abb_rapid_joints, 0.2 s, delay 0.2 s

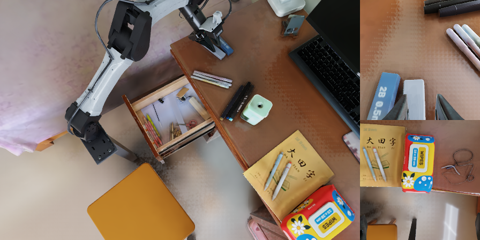R joints -13 76 99 -83 -7 -12, 275 -350 331, 52 0 -86, 2 -100 1, 98. L joints 13 155 138 -72 53 95, 532 296 54, 19 -78 -60, -98 -18 -9, 27. Camera 137 -5 786, 16 21 -96, 79 -61 0
T_ROB_R: MoveAbsJ [-12.7,75.6,99.1,-83.0,-6.6,-12.1], vmax, fine, tool0;
T_ROB_R: g_MoveTo 97.9;
T_ROB_L: MoveAbsJ [13.3,154.9,138.2,-72.2,53.2,95.1], vmax, fine, tool0;
T_ROB_L: g_MoveTo 26.5;

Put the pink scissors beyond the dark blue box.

T_ROB_R: g_MoveTo 98.2;
T_ROB_L: MoveAbsJ [12.4,128.8,104.3,-52.6,49.0,83.5], vmax, fine, tool0;
T_ROB_L: g_MoveTo 26.0;
